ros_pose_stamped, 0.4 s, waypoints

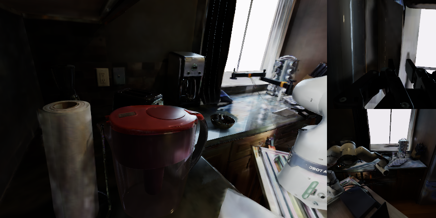R 664 -165 53, 59 78 -20, 12 15 98, 25. Camera -600 336 403, 88 31 -37, 35 -94 4
pose: {position: {x: 0.6636, y: -0.1650, z: 0.0534}, orientation: {x: 0.248, y: 0.732, z: 0.602, w: 0.200}}
gripper: {position: 0.0248}

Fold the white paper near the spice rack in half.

pose: {position: {x: 0.6557, y: -0.1760, z: 0.0557}, orientation: {x: 0.245, y: 0.737, z: 0.598, w: 0.198}}
gripper: {position: 0.0319}
